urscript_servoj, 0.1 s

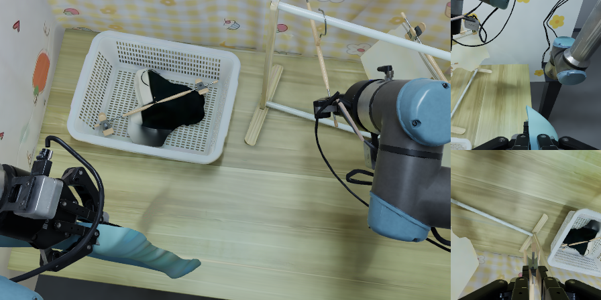R joints 88 -101 116 -128 -76 -15, 494 -100 380, 38 22 -90, -30 95 11, 14. L joints 79 -129 111 -78 -129 -102, 214 200 531, -4 -64 -77, -100 5 2, 6. Camera 124 40 1255, 29 4 -96, 12 -99 0
servoj([1.5401, -1.7579, 2.0323, -2.2299, -1.3330, -0.2654]) # right
rq_move(214) # right
servoj([1.3739, -2.2552, 1.9308, -1.3587, -2.2537, -1.7722]) # left
rq_move(237) # left

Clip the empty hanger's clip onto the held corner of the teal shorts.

servoj([1.5311, -1.7927, 2.0213, -2.1815, -1.3296, -0.2740]) # right
rq_move(254) # right
rq_move(255) # left
